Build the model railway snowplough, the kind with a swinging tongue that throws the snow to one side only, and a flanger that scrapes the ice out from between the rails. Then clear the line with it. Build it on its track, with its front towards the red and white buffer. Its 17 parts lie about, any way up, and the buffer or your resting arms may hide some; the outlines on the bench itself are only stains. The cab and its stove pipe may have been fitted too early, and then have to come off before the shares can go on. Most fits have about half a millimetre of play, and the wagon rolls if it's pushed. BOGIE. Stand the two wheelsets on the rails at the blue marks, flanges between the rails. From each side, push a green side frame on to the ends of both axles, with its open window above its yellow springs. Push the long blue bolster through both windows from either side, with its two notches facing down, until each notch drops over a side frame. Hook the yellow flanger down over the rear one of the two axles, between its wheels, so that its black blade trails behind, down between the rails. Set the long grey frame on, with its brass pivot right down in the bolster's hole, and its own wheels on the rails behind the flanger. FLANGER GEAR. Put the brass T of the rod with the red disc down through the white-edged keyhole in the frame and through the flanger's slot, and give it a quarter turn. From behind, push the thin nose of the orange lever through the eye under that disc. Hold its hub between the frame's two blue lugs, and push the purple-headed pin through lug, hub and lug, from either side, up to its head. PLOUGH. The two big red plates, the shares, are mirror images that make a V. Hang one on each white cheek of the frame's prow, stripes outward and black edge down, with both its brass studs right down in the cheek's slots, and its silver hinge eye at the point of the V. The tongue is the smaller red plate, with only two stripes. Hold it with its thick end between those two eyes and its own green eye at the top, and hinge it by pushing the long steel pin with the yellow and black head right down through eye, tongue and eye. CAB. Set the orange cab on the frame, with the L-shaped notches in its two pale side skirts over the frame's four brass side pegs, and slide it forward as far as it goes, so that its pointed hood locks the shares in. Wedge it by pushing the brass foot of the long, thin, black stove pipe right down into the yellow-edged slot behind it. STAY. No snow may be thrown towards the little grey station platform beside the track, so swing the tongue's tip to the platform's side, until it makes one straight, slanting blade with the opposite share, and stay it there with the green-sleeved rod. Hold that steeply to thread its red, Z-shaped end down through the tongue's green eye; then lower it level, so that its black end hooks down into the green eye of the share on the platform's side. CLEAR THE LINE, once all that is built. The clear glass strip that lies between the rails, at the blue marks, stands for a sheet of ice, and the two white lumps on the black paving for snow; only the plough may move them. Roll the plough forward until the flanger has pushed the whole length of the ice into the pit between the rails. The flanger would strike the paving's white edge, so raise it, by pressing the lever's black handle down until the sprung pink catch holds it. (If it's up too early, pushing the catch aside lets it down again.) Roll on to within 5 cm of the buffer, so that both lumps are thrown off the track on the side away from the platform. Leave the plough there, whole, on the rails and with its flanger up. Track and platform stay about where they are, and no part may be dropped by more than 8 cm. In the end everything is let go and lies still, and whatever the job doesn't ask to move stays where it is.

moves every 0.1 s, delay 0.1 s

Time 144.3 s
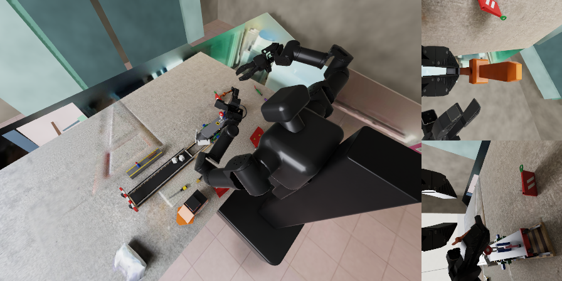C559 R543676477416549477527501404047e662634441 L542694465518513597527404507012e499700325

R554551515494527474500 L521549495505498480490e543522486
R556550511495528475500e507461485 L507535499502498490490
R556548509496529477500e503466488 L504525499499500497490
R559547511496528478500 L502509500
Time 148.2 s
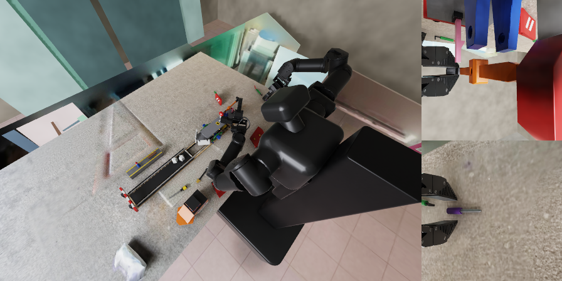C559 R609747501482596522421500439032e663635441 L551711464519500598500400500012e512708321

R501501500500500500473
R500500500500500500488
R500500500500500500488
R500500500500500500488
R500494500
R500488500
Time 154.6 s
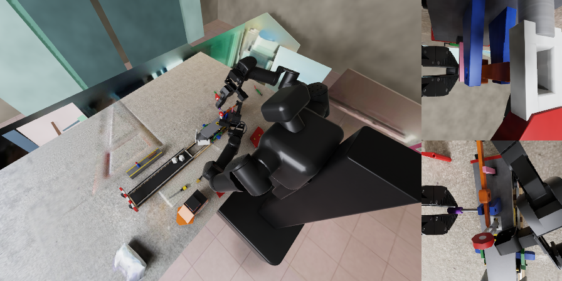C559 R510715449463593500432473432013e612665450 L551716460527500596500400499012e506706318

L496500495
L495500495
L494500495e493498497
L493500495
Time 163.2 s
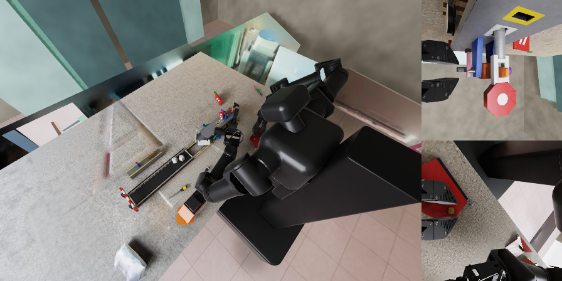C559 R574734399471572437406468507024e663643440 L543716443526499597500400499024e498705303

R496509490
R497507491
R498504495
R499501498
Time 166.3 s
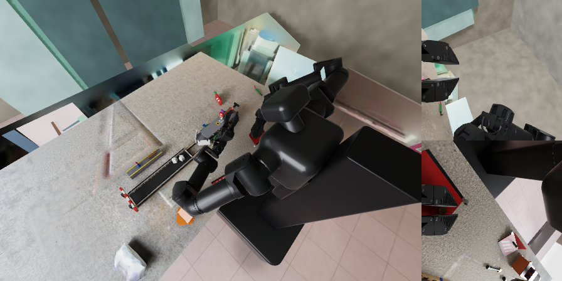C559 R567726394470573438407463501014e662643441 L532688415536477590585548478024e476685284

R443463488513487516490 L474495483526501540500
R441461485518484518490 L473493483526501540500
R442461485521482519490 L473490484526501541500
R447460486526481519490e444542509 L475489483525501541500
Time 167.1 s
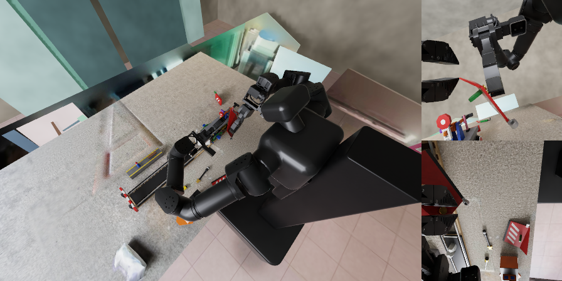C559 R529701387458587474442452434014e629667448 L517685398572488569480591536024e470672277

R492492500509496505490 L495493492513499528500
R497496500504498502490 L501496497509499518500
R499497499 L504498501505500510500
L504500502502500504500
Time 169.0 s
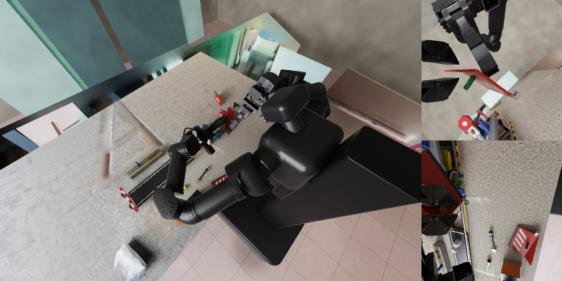C559 R526698388454587482448457426014e623667449 L521684401572503569449570549024e469669275

L509502508
L508501507
L505501504
L502502500
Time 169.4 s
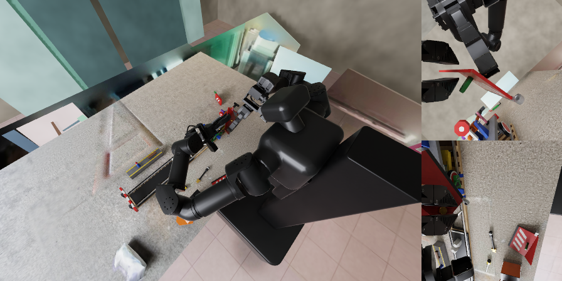C559 R526698388454587482448457426014e623667449 L524684405572503569449571549024e469671279

L501502499
hold
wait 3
L500501500499500501476
L500501500499500501476
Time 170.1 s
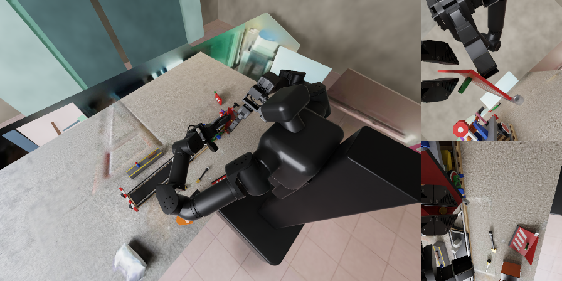C559 R526698388454587482448457426014e623667449 L525685405572504569449571549020e469671279

L500499500500500500484
hold
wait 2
R500500500500500500514
R500500500500500500514
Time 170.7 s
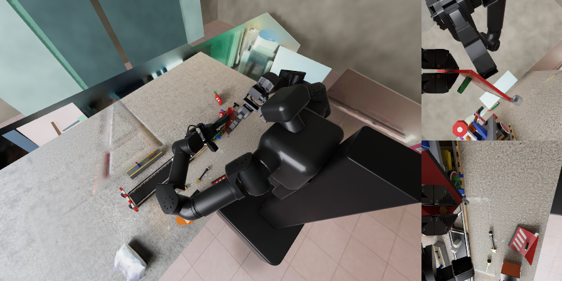C559 R526698388454587482448457426014e623667449 L525685405572504569449571549004e469671279

R502497501500500500511
R503494501500500500505
R507486504
R511480506
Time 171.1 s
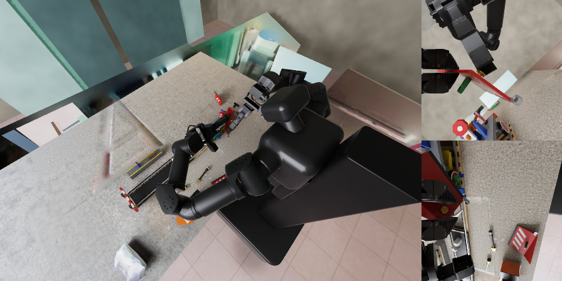C559 R527696387454587481449457426026e623666449 L525685405572505569449571549004e469671279

R512477508 L497495500
R512477507 L494491499502500501497
R508483506 L478493498504499504497
R504489505e506486504 L466497497504497505497
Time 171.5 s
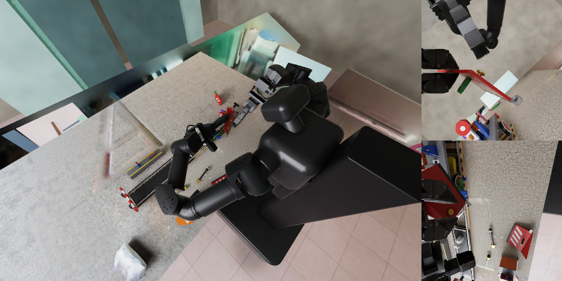C559 R532687389454587481449457426026e627660451 L522683404572504569448570550004e468670279

R502496503e505488503 L448502500502495509497
R501500502 L439505501500496512497
L432504507496495514497
L430503511492494514497
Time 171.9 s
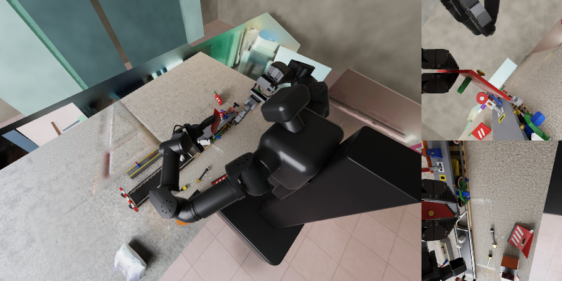C559 R533685390453587482449457426026e628657452 L501686404567514573436561547004e467665277

L431504514490490513497
L432510515488486512497
L449529509489482505497e500506508
L465543504492479499497e507518494
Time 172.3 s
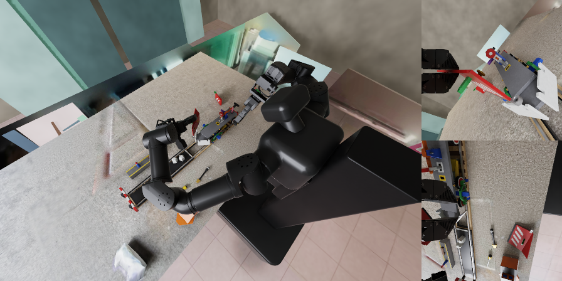C559 R533685390453587482449457426026e628657452 L473692409549537579420554525004e464661284

Re502493502 L488550498495487497497
Re502493502 L501543497498494498497
L506529498499497498497
L506520497
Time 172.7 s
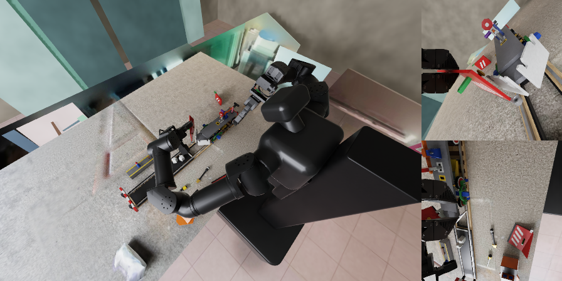C559 R533685390453587482449457426026e629655452 L467709409536541584418557507004e467667281

L502508499
L501502500
hold
hold
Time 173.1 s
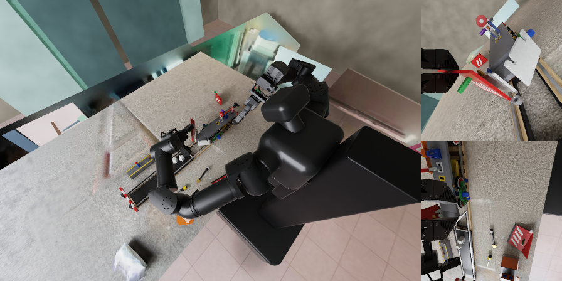C559 R533685390454587482449457426026e629655452 L468712409536541584419558506004e467669281

hold
hold
L503500500
L505501500
L507503499
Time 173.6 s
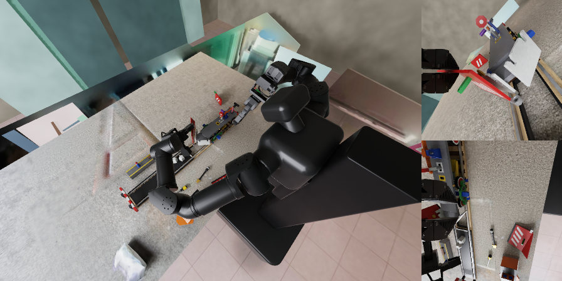C559 R533685390453587482449457426026e629655452 L469712409536541584419558507004e467669280

L507504499
L505505499
L502506499
L501508499
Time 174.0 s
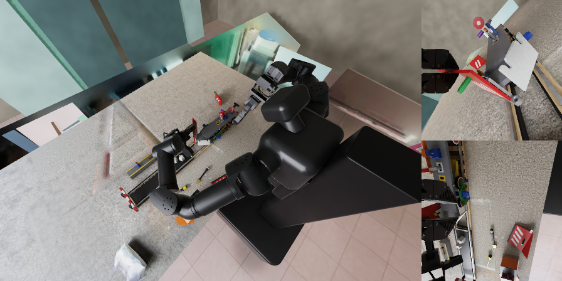C559 R533685390453587482449457426026e629655452 L471713409536541584419558507004e468669280

L502509499
L501509499
L501509500
L501508500
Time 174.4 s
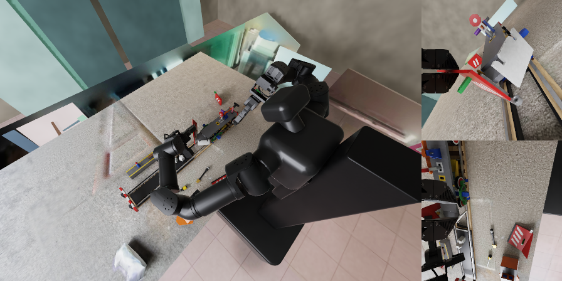C559 R533685390453587482449457426026e629655452 L471717409536541584419558507004e468670280

L501508500
L501505500
L501502500
hold
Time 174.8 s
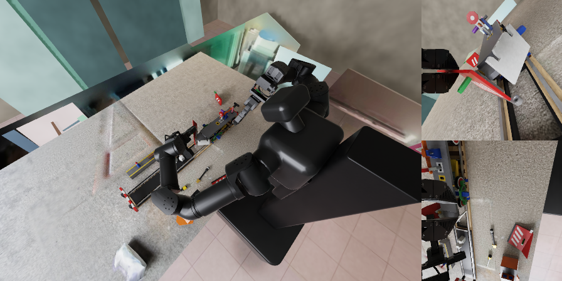C559 R533685390453587482449457426026e629655452 L471719409536541584419558507004e469671280

hold
L500500499501500500515
L500500499501500500515
L499501499500500500512
L499501499500500500505
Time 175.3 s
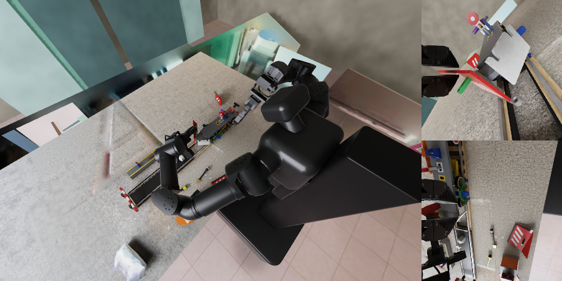C559 R533685390453587482449457426026e629655452 L472719409536540584419558507015e469671279

hold
hold
hold
L498498495500500500540
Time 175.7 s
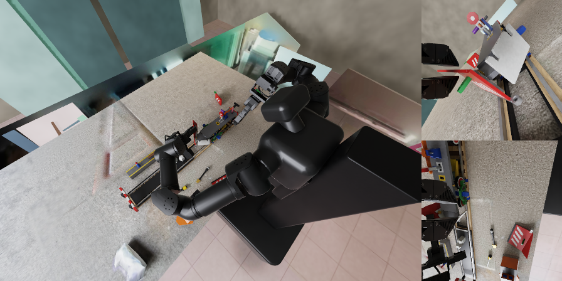C559 R533685390453587482449457426026e629655452 L472719409536540584419558507018e469671279

L496496491500500500540
L492491483500500500534
L491488476500500500516
L490487470499500502507
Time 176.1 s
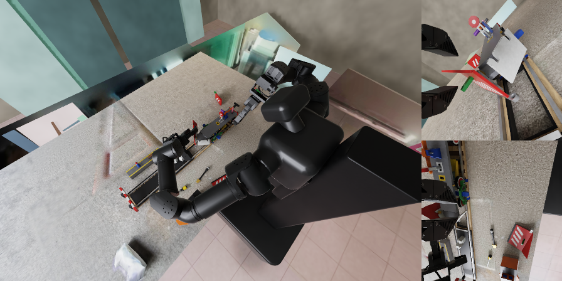C559 R533685390453587482449457426026e629655452 L469716403536540584419558507057e469668275

L492488467499501503500
L504492457498505509500
L515497447496509515500
L528501442494514518500
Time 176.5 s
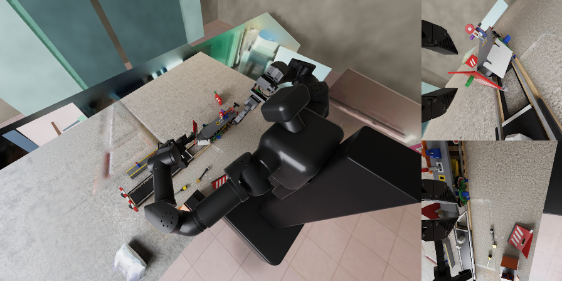C559 R533685390453587482449457426026e629655452 L468712387535546581414549510062e471655262

L533504441493517519500
L539508442492520518500
L541510443492522517500
L543511444492524514500
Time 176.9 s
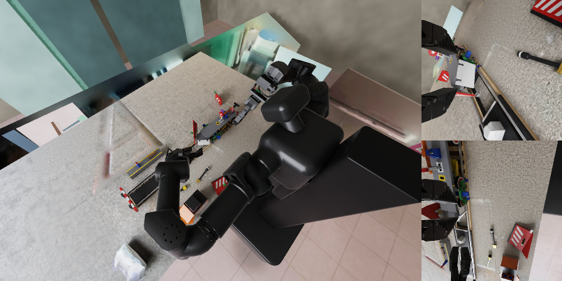C559 R533685390453587482449457426026e629655452 L480714362538564566408524530062e478634249

L543512444492524512500e519447496
L544514446492525510500e516450502
L546517445491527508500
L546517451492526506500
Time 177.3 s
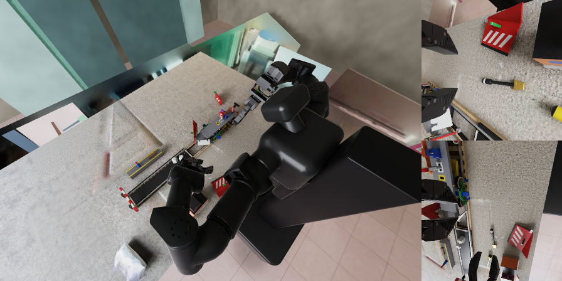C559 R533685390453587482449457426026e629655452 L496719339545579542421512561062e485615246

L545518454492525504500
L539518465494520501500
L532517475495514500500e488497514
L522514486497508499500e487500513
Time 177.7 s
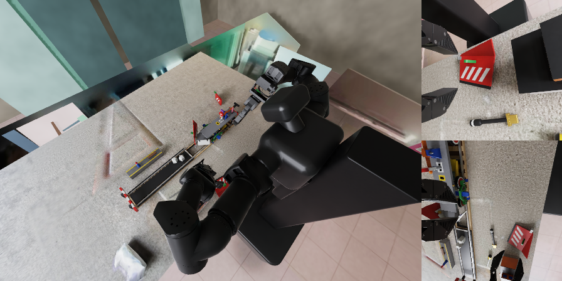C559 R533685390453587482449457426026e629655452 L512727323549585519444514582062e486610248

L514511493498504499500
L506506498
L503501500
hold
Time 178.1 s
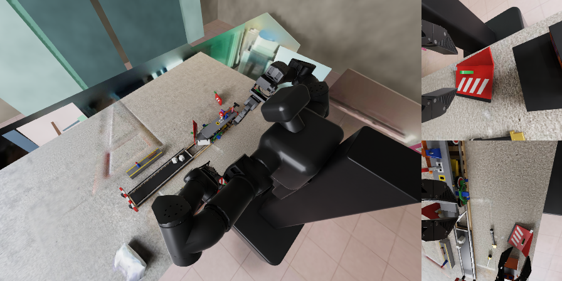C559 R533685390453587482449457426026e629655452 L517730320551585513449517584062e483611251

hold
L502505502500500501460
L504509502500500501460
L511515504500500499469
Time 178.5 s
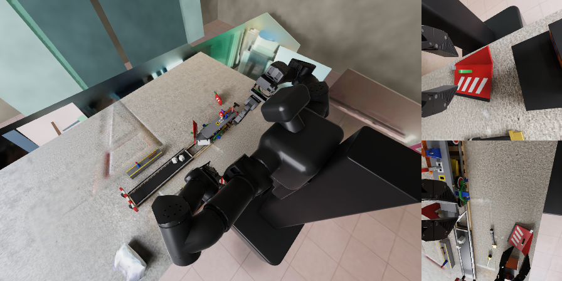C559 R533685390453587482449457426026e629655452 L517732320550586513449516584043e481613251

L513521505500500499487
L514519504
L511515502
L508511502
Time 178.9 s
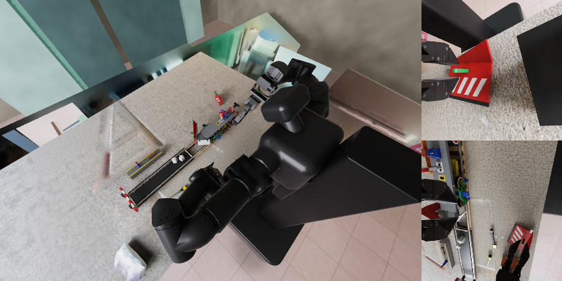C559 R533685390453587482449457426026e629655452 L521739322550586513449516585022e477623252

L507509502
L503505501e496506503
L501502500e497500504
hold
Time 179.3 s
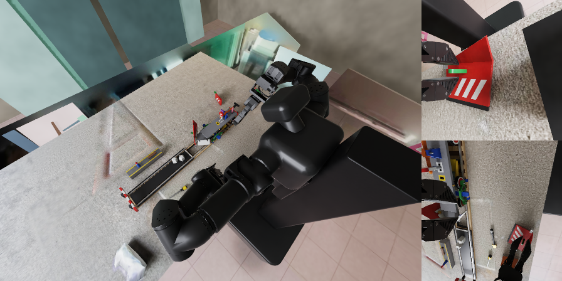C559 R533685390453587482449457426026e629655452 L523742322550585514449517584022e476629252

hold
L500500501500500500478
L500500501500500500478
L501500500500500500487
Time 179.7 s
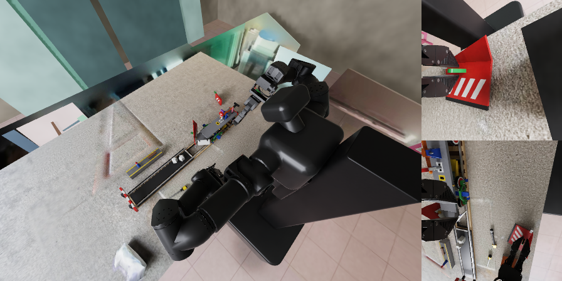C559 R533685390453587482449457426026e629655452 L523742322550585513449517585010e476628252

L501500499500500500494
L501500500500500500494
L501500500500500500494
hold
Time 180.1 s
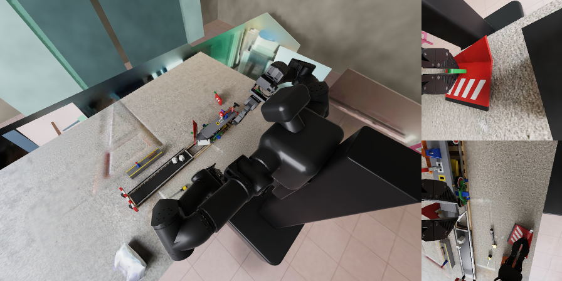C559 R533685390453587482449457426026e629655452 L523742322550585514449516585007e476628252

L500494500
L500488500
L497473503500499499494
L495461506500497497494
L481452519499486487494
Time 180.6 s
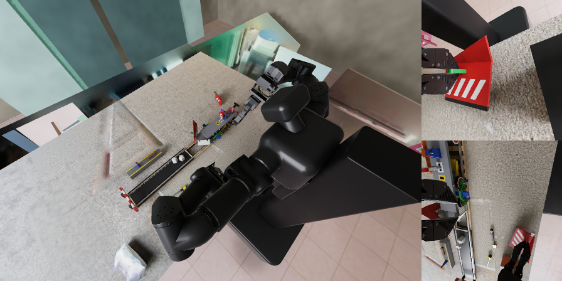C559 R533685390453587482449457426026e629655452 L524734322553584513448520583007e477621253

L471448530497476476494e514472499
L456462546496468473494e496503503
L456474553493464470494
L462485555493461471494
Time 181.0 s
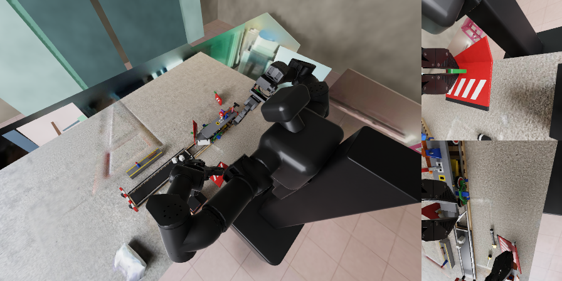C559 R533685390453587482449457426026e629655452 L514715336572561533434549556007e480615252

L464491556493459474494
L469496550495457476494
L472497546498455478494
L477500535501454480494
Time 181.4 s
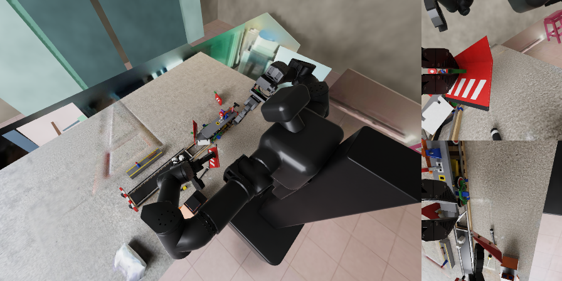C559 R533685390453587482449457426026e629655452 L501711359558537573439579508007e476628252

L481499528504454481494
L487500520508455481494
L490499517512455481494
L493504512515455480494
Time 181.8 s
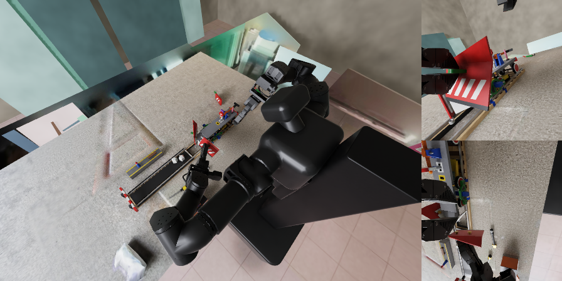C559 R533685390453587482449457426026e629655452 L490710372504519598466593484007e478636250

L493507510517456481494
L495516509516463484494e545620508
L498523509513472487494
L494523506507483494494
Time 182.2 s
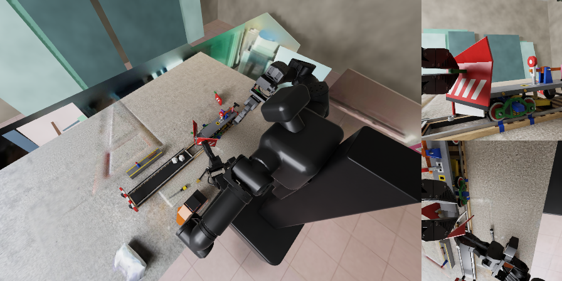C559 R533685390453587482449457426026e629655452 L486713377451502587496600496007e488675251

L497516506503494498494
L497507502
L498499502
L499497502
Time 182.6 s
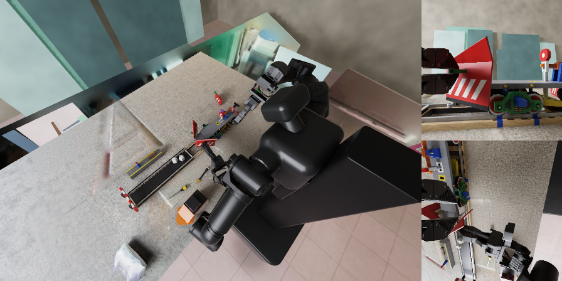C559 R533685390453587482449457426026e629655452 L485720378443501582501600499007e497688254

L499497501
L499497501
L499497501
L499497501
L499497501
L499498501
hold
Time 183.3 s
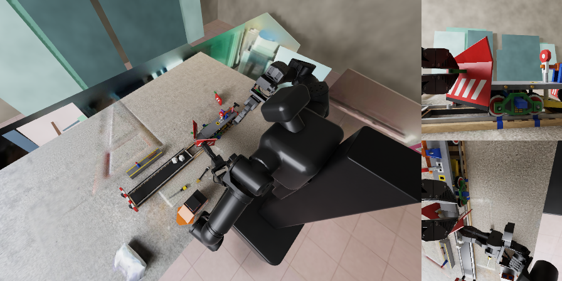C559 R533685390453587482449457426026e629655452 L485719379442500582500600500007e497688254

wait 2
L500501502
L499502504
L499504506
L499504507
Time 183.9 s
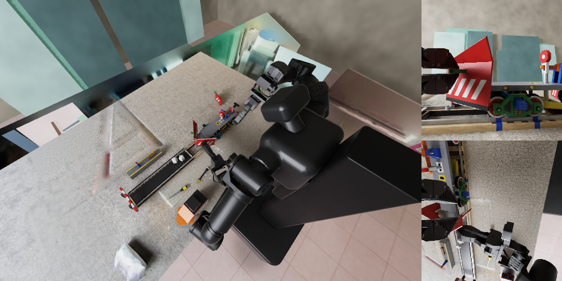C559 R533685390453587482449457426026e629655452 L485719380443500582500600500007e497689255

L500506504
L500507501
L500508500
L500508500
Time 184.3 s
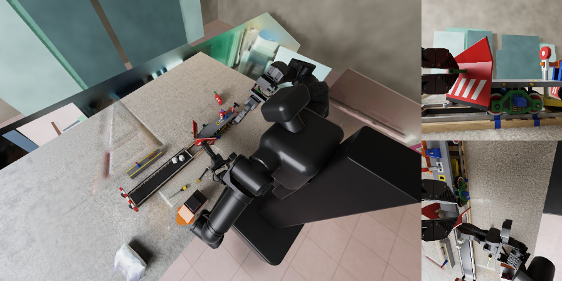C559 R533685390453587482449457426026e629655452 L485721381443500582500600500007e497691256

L501509500
L501509500
L501509500
L500511499
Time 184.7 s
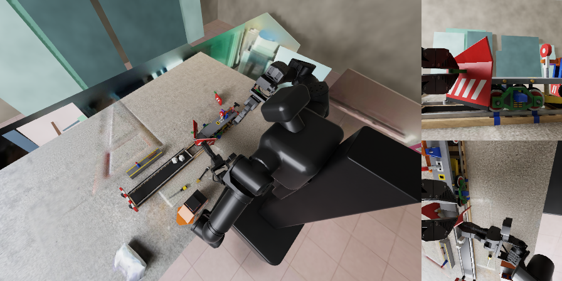C559 R533685390453587482449457426026e629655452 L485723382443499582499600501007e498691257

L500510498
L500509497
L499507497
L499506498
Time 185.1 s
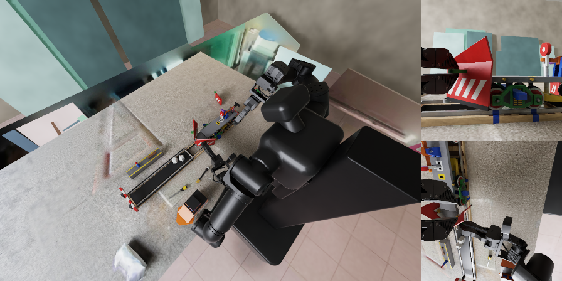C559 R533685390453587482449457426026e629655452 L485724382443498582499600502007e498692257

L500506498
L500506498
L500505498
hold
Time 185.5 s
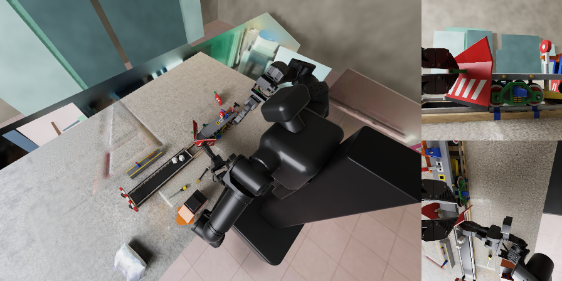C559 R533685390453587482449457426026e629655452 L485725382443500582500600500007e499692257

hold
hold
L501500499500500500515
L501500499500500500515
L501500500500500500512
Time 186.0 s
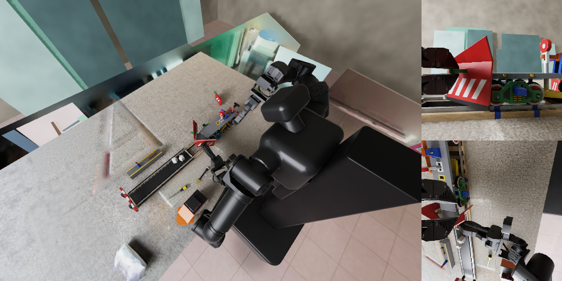C559 R533685390453587482449457426026e629655452 L485726381442500582500600500012e499692257

L500499500501500500505
hold
hold
hold
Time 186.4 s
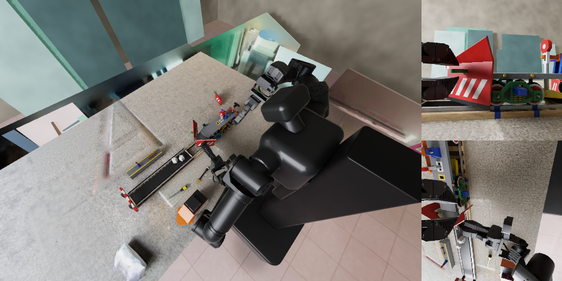C559 R533685390453587482449457426026e629655452 L485726381442500582500600501020e499692256

L503500496
L506500492
L513500482
L518501475
L516503479
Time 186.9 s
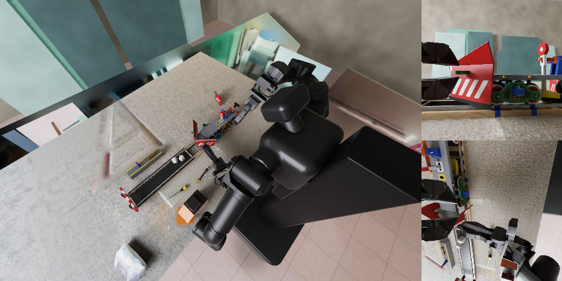C559 R533685390453587482449457426026e629655452 L488725376442499582499600501020e500690254

L511502486
L505500493
L502500497
hold
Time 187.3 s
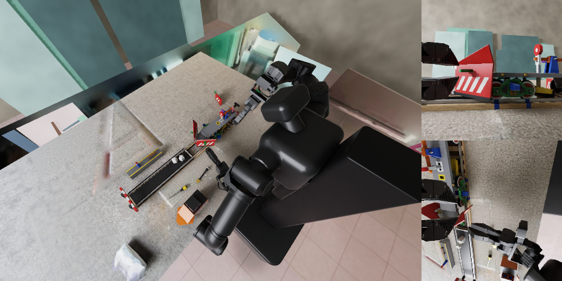C559 R533685390453587482449457426026e629655452 L492726372443500582500600501020e501689251

hold
hold
hold
L499495498499500500540
L498489498499501500540
